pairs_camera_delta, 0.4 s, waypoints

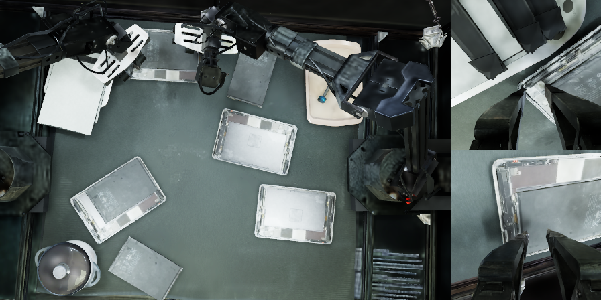R -79 -254 813, -39 2 92, -92 -5 -38, 19. L -236 -201 826, -5 7 100, 65 -76 8, 20. Camera 840, 6 -7 -100

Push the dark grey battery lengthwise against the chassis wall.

R: grip=-1 | L: position x=+3 y=-3 z=+0 grip=+1
